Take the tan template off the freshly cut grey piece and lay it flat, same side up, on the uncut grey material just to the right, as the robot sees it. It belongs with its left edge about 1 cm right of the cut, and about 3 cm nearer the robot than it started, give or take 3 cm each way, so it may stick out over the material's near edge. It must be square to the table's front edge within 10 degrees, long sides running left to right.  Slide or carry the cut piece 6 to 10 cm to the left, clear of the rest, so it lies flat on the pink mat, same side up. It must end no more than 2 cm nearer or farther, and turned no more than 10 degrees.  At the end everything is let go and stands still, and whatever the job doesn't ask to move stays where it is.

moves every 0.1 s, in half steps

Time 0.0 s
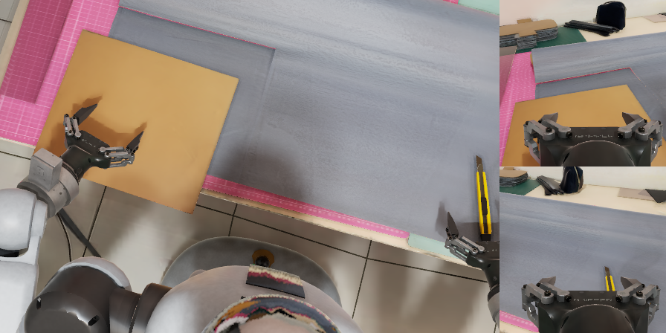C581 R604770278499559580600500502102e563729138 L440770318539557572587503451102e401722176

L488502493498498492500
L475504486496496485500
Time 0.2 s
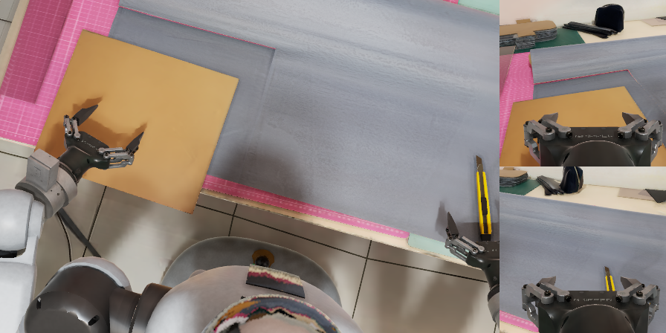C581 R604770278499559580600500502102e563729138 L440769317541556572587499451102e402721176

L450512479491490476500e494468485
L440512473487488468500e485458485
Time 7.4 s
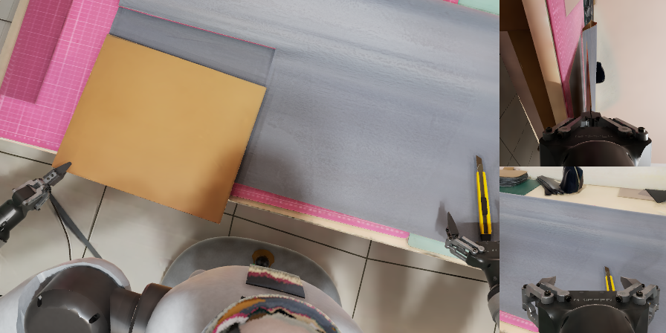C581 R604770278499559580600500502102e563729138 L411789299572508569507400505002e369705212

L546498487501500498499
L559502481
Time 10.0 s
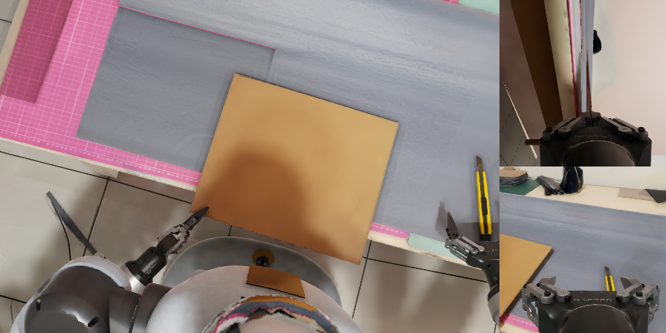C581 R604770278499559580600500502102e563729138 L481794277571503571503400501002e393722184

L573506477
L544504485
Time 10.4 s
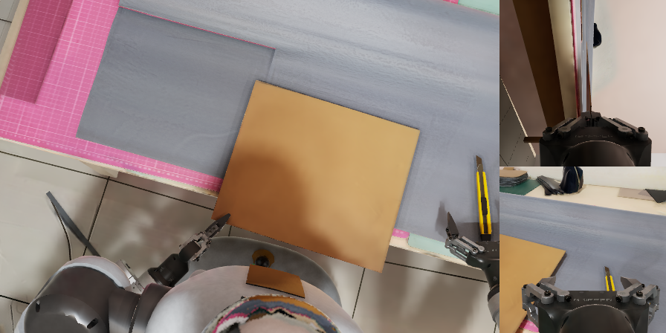C581 R604770278499559580600500502102e563729138 L491795274571502571502400500002e398725181

L540514487
L528514490
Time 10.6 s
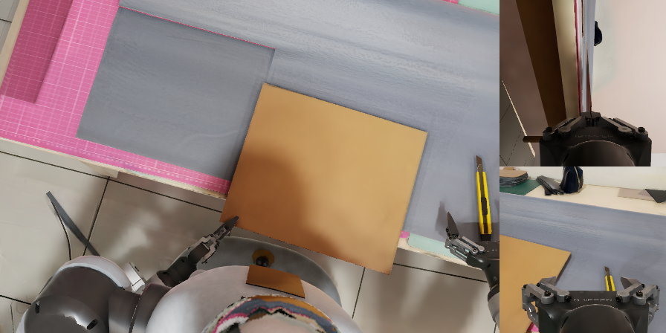C581 R604770278499559580600500502102e563729138 L494796273571502571502400500002e400727181

L521516492
L515518494
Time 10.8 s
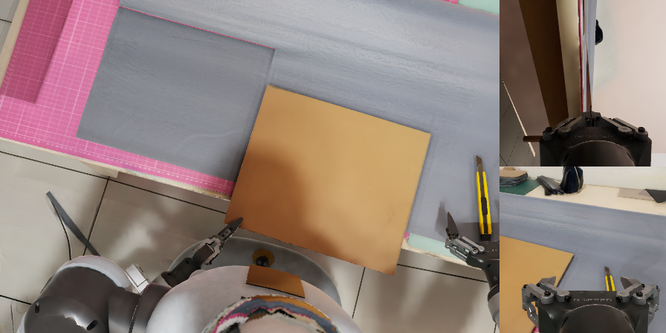C581 R604770278499559580600500502102e563729138 L496797272571502571502400501002e402728180

L511516495
L505508496500500500514
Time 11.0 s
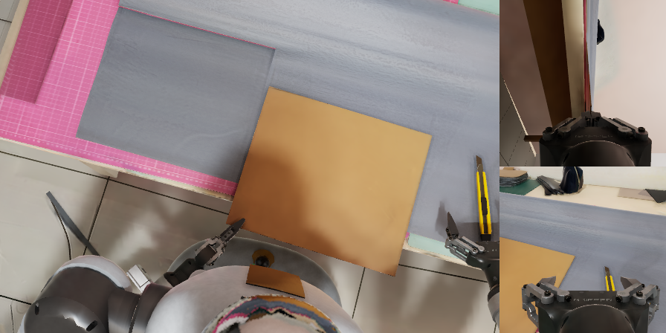C581 R604770278499559580600500502102e563729138 L497798272571502571502400501003e403729181

L501504498500500500509
L501504498500502500506
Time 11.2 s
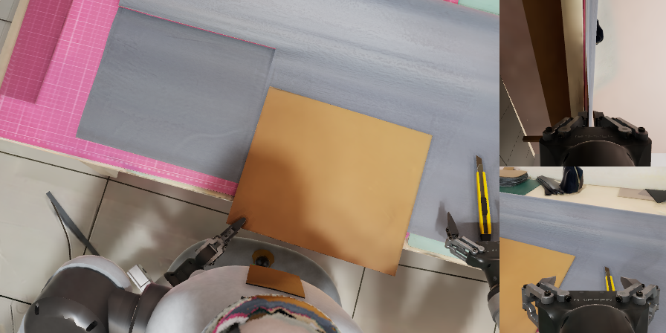C581 R604770278499559580600500502102e563729138 L497798272570501571501400500010e403730181

L501504496
L501506496
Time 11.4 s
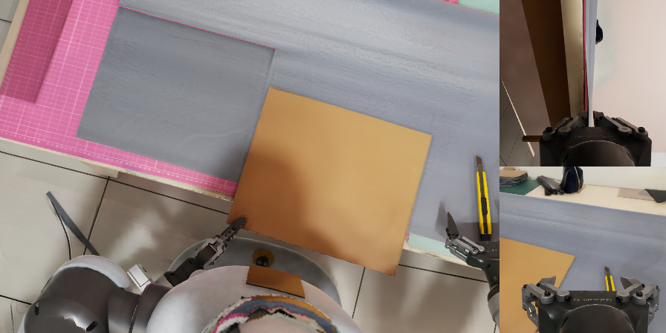C581 R604770278499559580600500502102e563729138 L497798272571501571501400500011e403730181

L501506496
L495504497498500501525
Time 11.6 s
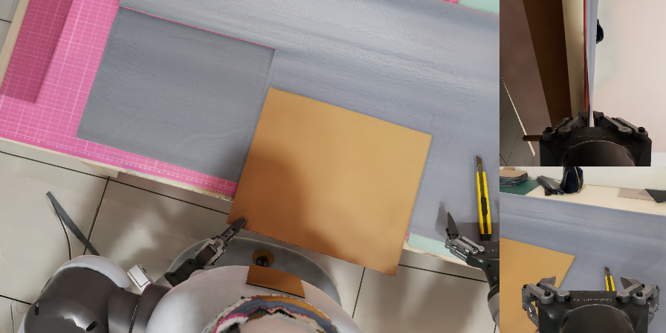C581 R604770278499559580600500502102e563729138 L497798272571501571502400500014e403730181

L489502499500500500525
L485500500500500500518
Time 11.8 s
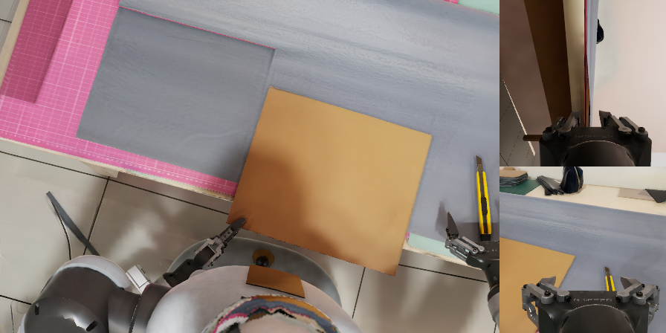C581 R604770278499559580600500502102e563729138 L496799272571501571502400501033e402729181

L484500501500500500505
L485500500
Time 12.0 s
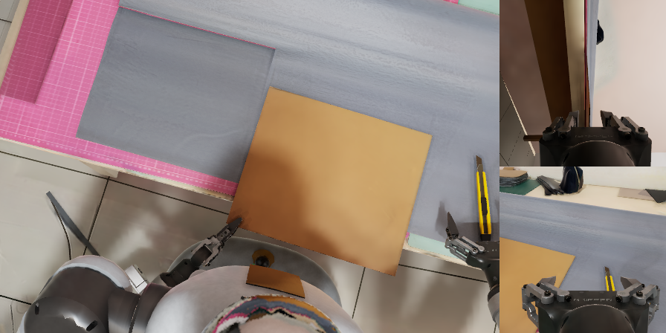C581 R604770278499559580600500502102e563729138 L495798272571501571502400501035e402729181

L490500501
L494500500
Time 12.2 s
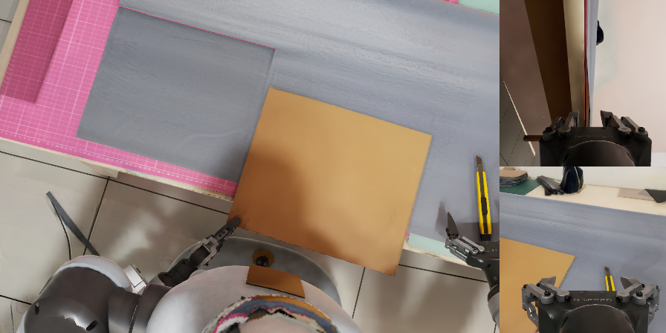C581 R604770278499559580600500502102e563729138 L494799272571501571502400500035e401729181

hold
hold
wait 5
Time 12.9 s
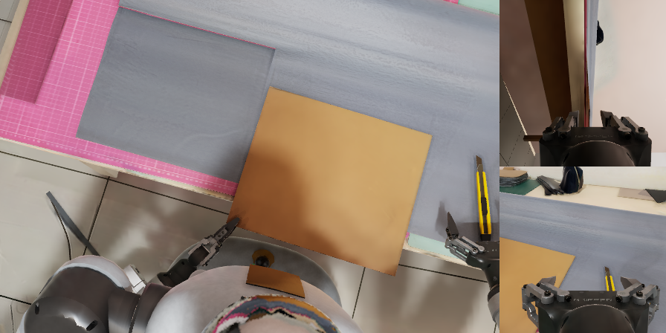C581 R604770278499559580600500502102e563729138 L494798272571501571502400500035e401728181

L485502500493498506540
L469504501489496512540
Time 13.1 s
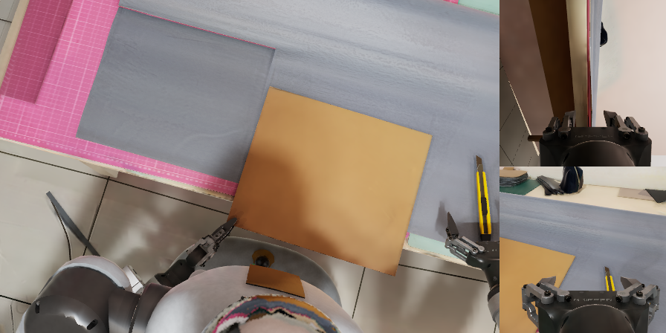C581 R604770278499559580600500502102e563729138 L492800271570506571505400504056e400726180

L457498510483494515540
L452498520478494519531
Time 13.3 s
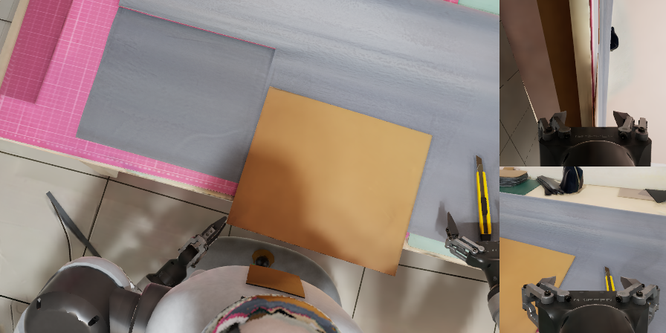C581 R604770278499559580600500502102e563729138 L486801272567517572511401512082e397720179

L456496529479494521519
L463496538479494521509
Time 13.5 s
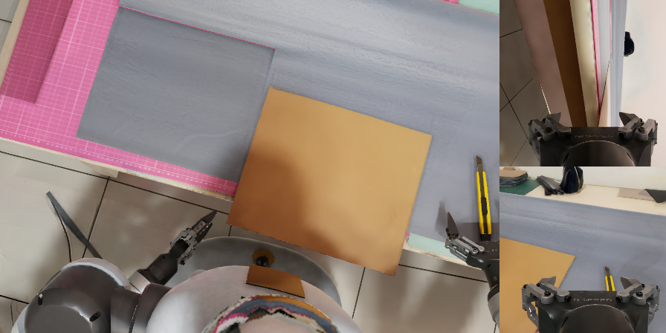C581 R604770278499559580600500502102e563729138 L483802274565526572517403519094e394716178

L472498549478492519500
L477498558478492519500e497488497
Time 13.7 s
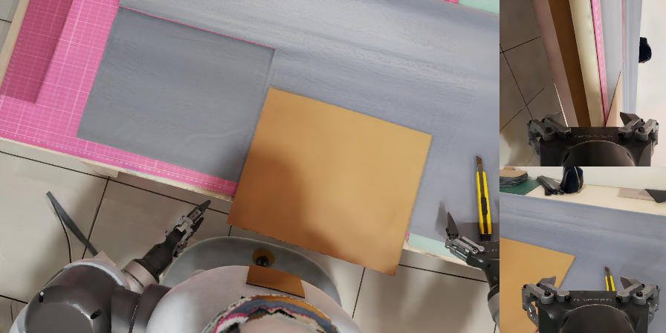C581 R604770278499559580600500502102e563729138 L478804280559540570526408531096e392712178

L489500563483494515500
L495500562489496512500
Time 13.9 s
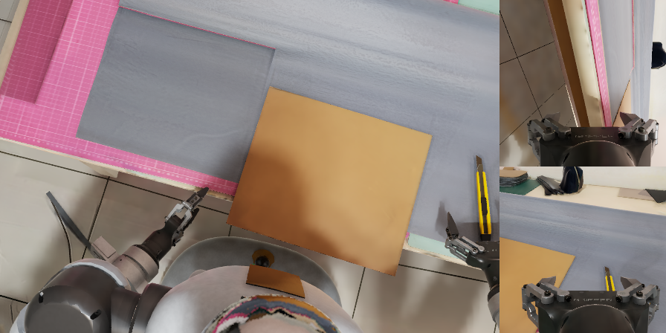C581 R604770278499559580600500502102e563729138 L477805286555548568530412537096e392713178

L498502552490496509500
L499500540494498508500
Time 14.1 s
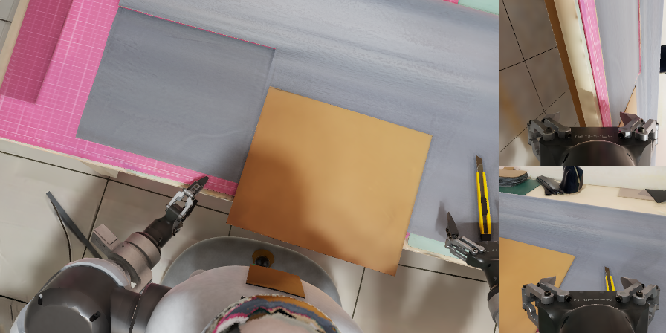C581 R604770278499559580600500502102e563729138 L476806291553552567533415541096e392716180

L502502530
L503506526
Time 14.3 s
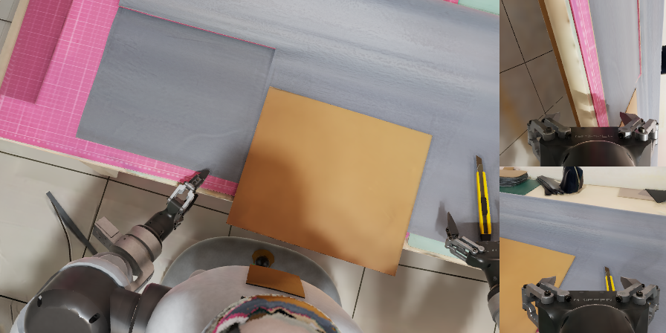C581 R604770278499559580600500502102e563729138 L477806294552553567533415541096e393718181

L502510520498500501500
L500510515
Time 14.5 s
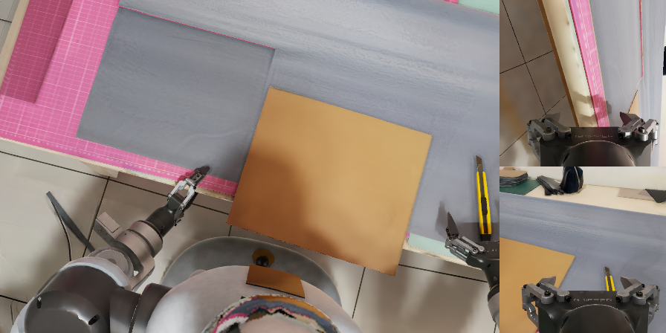C581 R604770278499559580600500502102e563729138 L477807295552553567533416542096e393720182

L502506514e509514502
L499508513e510514499
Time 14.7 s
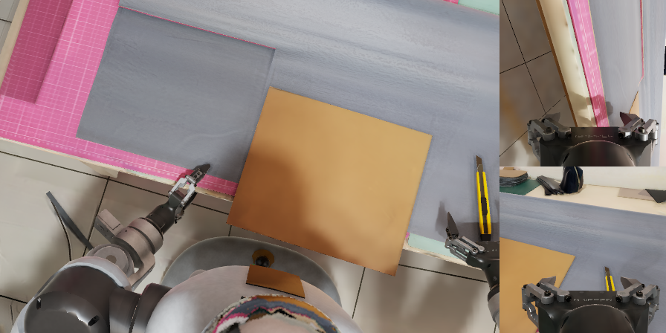C581 R604770278499559580600500502102e563729138 L477807296552554566533416542096e393721183

L499508513499498502500
L499508513
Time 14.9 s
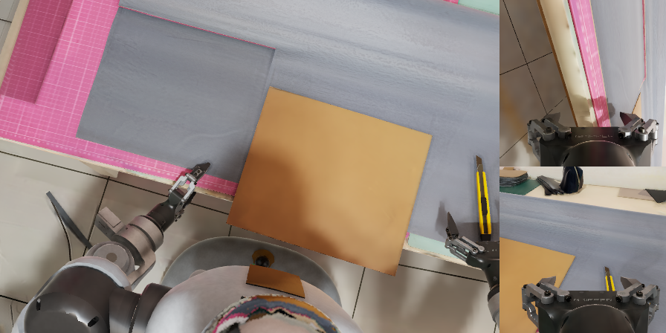C581 R604770278499559580600500502102e563729138 L477808298551555566534416543096e394722183

L501502510
L502500506
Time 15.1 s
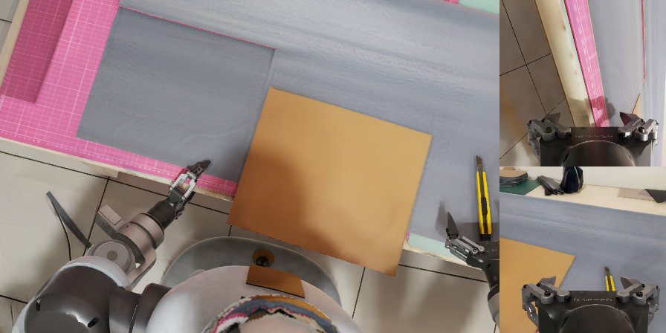C581 R604770278499559580600500502102e563729138 L477808298551554566534416542096e394723183

hold
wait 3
L500506500
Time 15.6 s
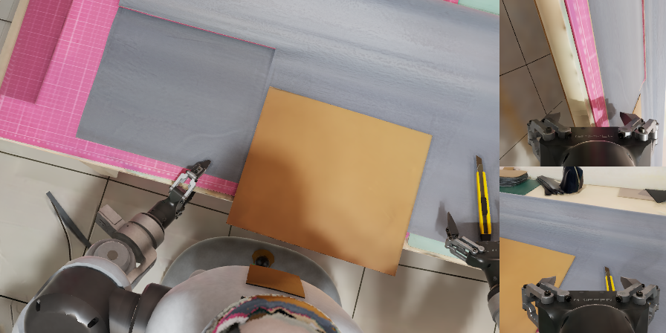C581 R604770278499559580600500502102e563729138 L477808299551555566534416543096e394723183

L498512501
L492518500
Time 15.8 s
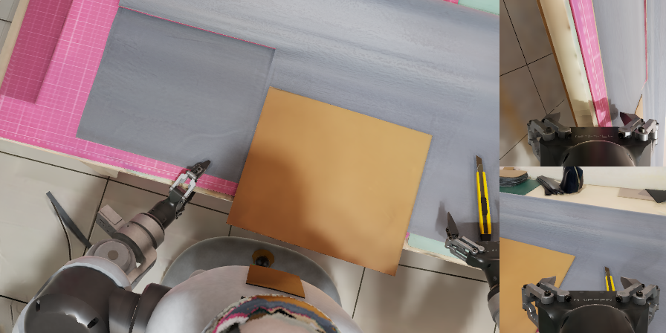C581 R604770278499559580600500502102e563729138 L477810299551555566534416543096e394723183

L490518501
L482518501
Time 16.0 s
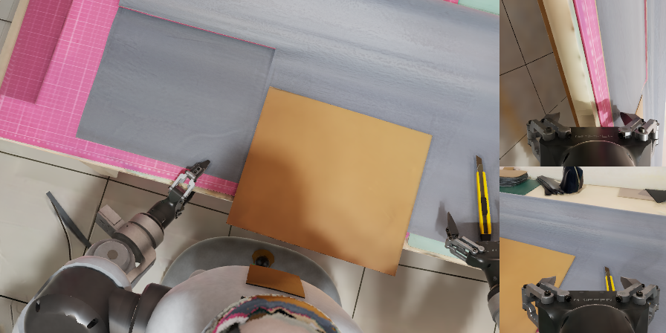C581 R604770278499559580600500502102e563729138 L476810299552553567533415542097e394724184

L473522499
L457520502
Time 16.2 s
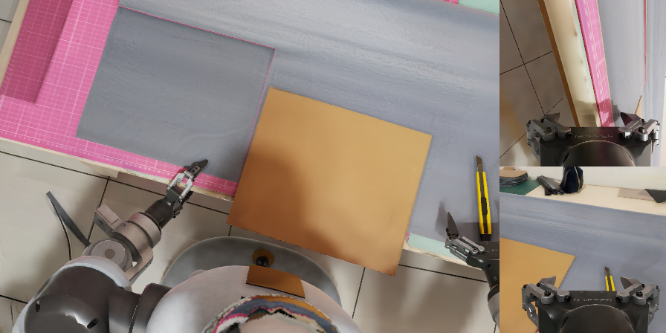C581 R604770278499559580600500502102e563729138 L475810300553553567532415541097e394724184

L446520501
L441520498
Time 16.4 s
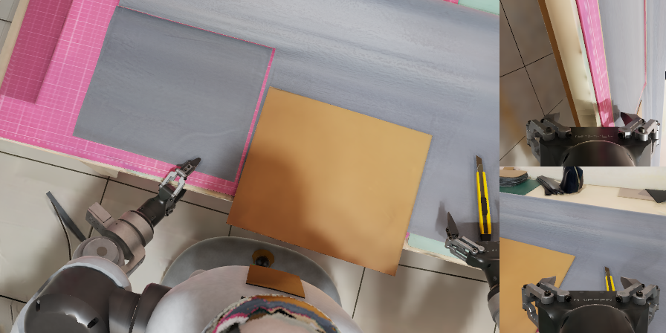C581 R604770278499559580600500502102e563729138 L471811300553552567532415541098e392722185

L443520496
L459520495
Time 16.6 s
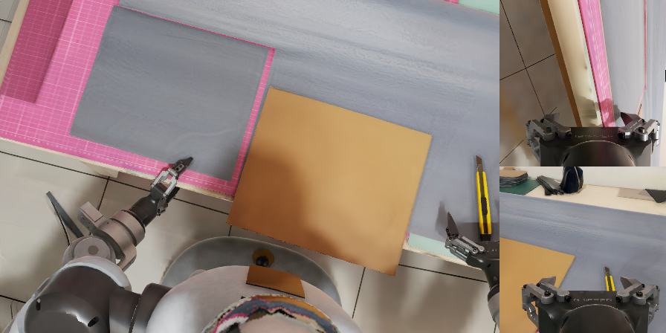C581 R604770278499559580600500502102e563729138 L467811301553552567532415541098e391721185

L461520494
L459518495
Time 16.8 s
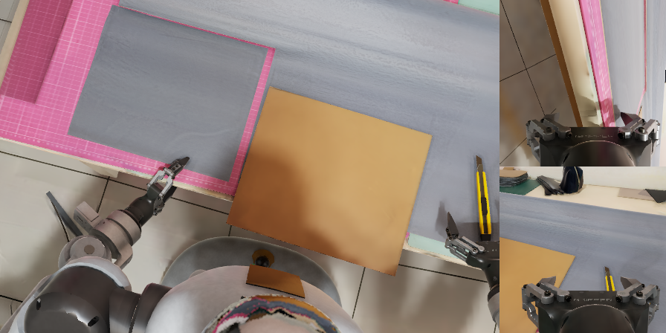C581 R604770278499559580600500502102e563729138 L465811301553552567532415541098e390720185

L457518496497498505500
L469520494
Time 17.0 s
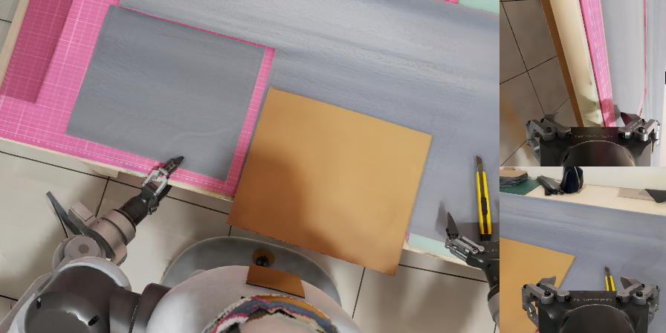C581 R604770278499559580600500502102e563729138 L463811301552552567533415541098e390719185

L473518493
L471518494
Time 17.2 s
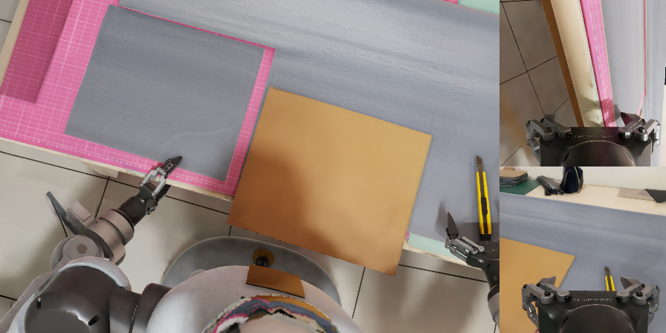C581 R604770278499559580600500502102e563729138 L462811301553552567532415541098e389719186

L469518494
L471518494
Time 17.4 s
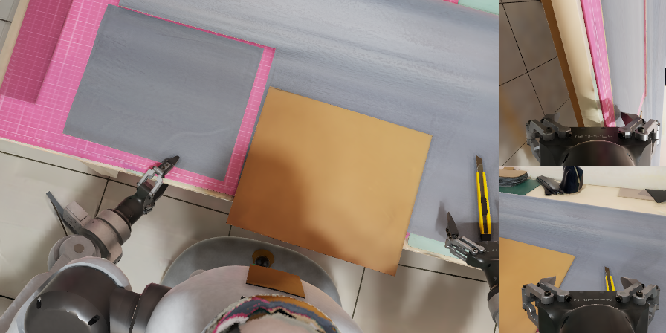C581 R604770278499559580600500502102e563729138 L460811301552552567532415541098e389718186

L471520494
L471520494
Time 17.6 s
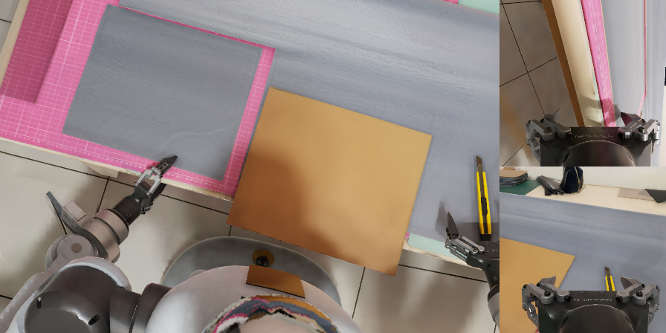C581 R604770278499559580600500502102e563729138 L459811301553552567532415541098e388718186

L473518493495500505500
L479518491495500505500
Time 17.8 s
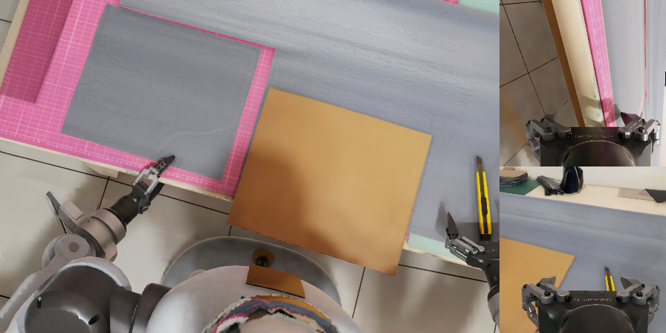C581 R604770278499559580600500502102e563729138 L458811302553552567533415541098e388718186

L483518492e508502491
L483518492e508502491
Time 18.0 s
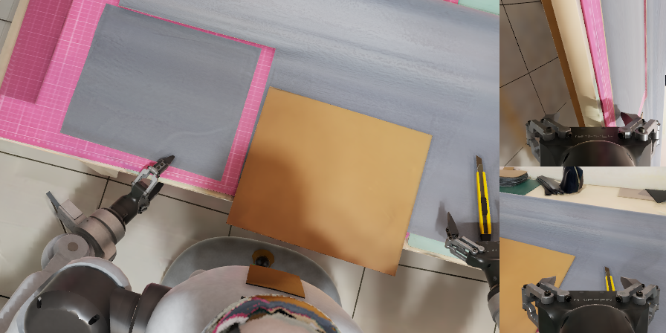C581 R604770278499559580600500502102e563729138 L458811302553552567533415541098e388718186

L485518492
L486518494
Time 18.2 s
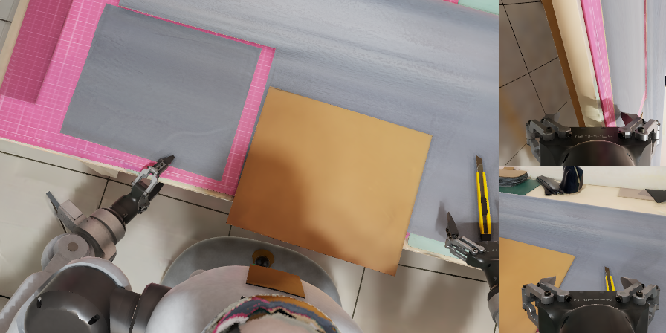C581 R604770278499559580600500502102e563729138 L458811301553552567533415541098e389718185

L486518494
L485518492
L485518492
L476522494
L467524495
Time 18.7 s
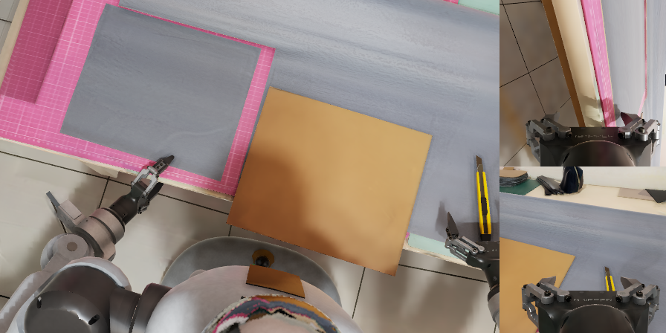C581 R604770278499559580600500502102e563729138 L458811302553552567533415541098e389718186

L454526499
L442528500497496505500
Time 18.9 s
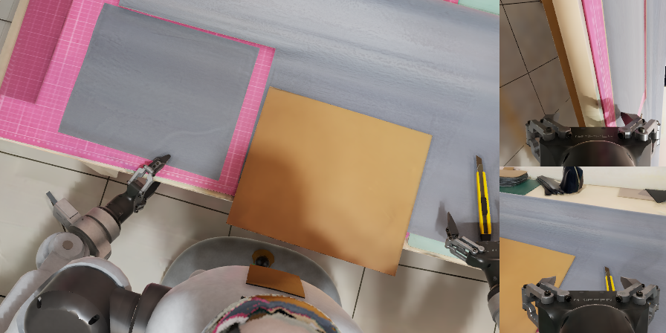C581 R604770278499559580600500502102e563729138 L455811302554552567532414540098e388717186

L437528499495496505500
L438528495495498505500
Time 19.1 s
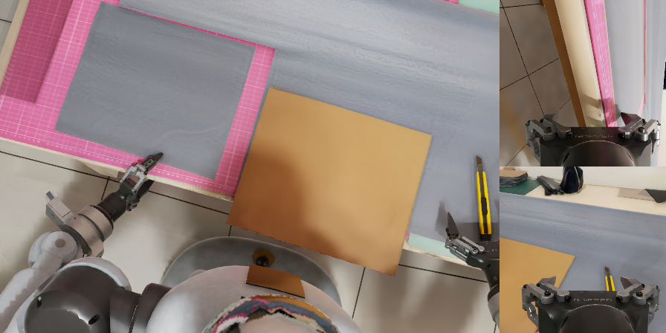C581 R604770278499559580600500502102e563729138 L451811303554551567532414540099e387717187

L436526495496498507500
L434528496494498508500
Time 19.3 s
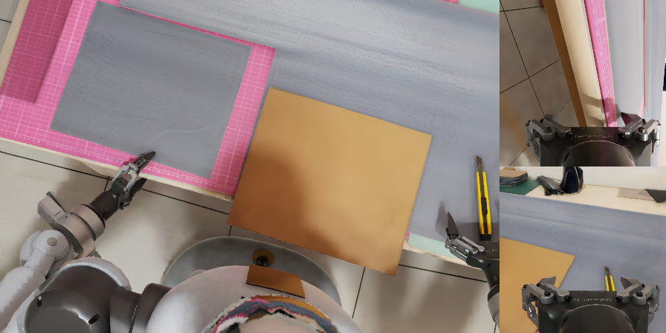C581 R604770278499559580600500502102e563729138 L447811304554551567532414540099e386716188

L436526495493498506500
L434526496495498505500
